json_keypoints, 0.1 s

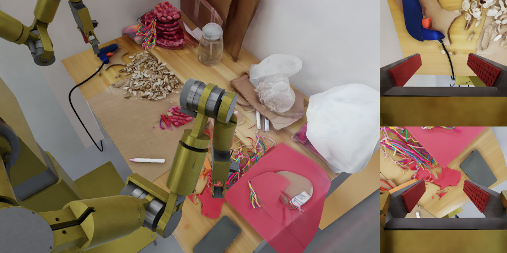R 445 -373 99, 0 -2 -100, -62 -79 2, 72. L 407 439 104, -1 0 -100, 2 -100 0, 83. Camera 182 -609 857, 34 48 -81, 81 -58 0
{"right": {"points": [445.6, -370.5, 218.6, 473.7, -336.5, 97.8, 416.8, -409.0, 99.4]}, "left": {"points": [408.0, 438.4, 224.4, 408.3, 387.5, 104.2, 405.8, 490.4, 104.6]}}

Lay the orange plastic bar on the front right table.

{"right": {"points": [462.3, -331.1, 212.6, 496.0, -307.3, 92.2, 428.1, -357.4, 92.9]}, "left": {"points": [407.8, 438.5, 224.4, 408.4, 387.5, 104.2, 405.8, 490.5, 104.6]}}
